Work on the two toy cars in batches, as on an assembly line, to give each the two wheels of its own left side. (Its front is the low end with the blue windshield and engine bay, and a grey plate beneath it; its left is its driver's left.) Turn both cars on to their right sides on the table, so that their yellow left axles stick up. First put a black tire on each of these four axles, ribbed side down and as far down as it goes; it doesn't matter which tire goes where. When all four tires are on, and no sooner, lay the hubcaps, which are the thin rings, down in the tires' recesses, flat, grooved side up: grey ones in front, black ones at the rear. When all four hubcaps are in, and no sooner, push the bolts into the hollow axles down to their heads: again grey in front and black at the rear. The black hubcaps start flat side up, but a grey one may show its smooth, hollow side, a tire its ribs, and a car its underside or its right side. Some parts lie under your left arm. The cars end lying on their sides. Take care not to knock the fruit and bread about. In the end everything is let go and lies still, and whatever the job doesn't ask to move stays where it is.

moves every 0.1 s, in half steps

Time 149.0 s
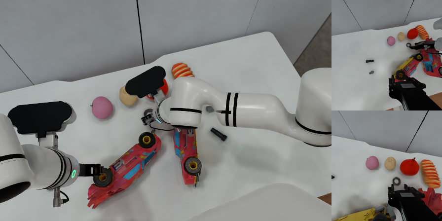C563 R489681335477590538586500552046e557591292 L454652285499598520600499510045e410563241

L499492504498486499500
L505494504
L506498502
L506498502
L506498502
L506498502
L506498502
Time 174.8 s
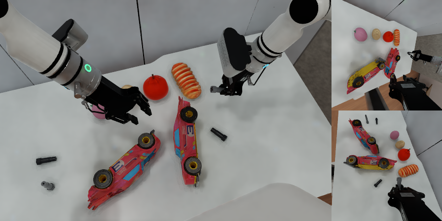C563 R538659344472596506493491599014e595574298 L488631310558581494578446532033e437570264

R499454497496504511490 L518490503495502490500
R486464486496502511490 L508494501
R466456472493504517490 L504498501
R457448466493504519490
R478470480496502511490
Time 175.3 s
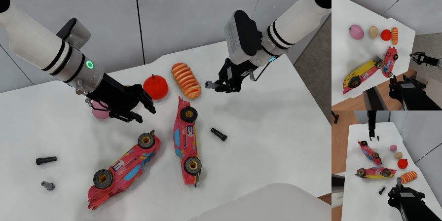C563 R532648339459591502497496600014e600571296 L489631311561579493577444533033e439569265

R473480476496500511490
R457478462494502515490
R445474455493502519490
R468484472496502511490
R466490472495502513490
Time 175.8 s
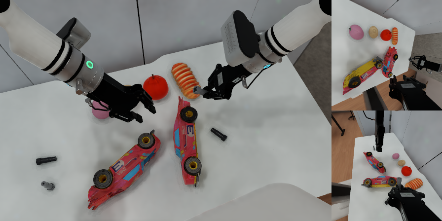C563 R522643331449586499500501600014e603573294 L489630311561579493576444532033e439569265

R451488461493502517490
R442488451491502518490
R463492468493500512490
R463496468493500512490
R452496459492504516490
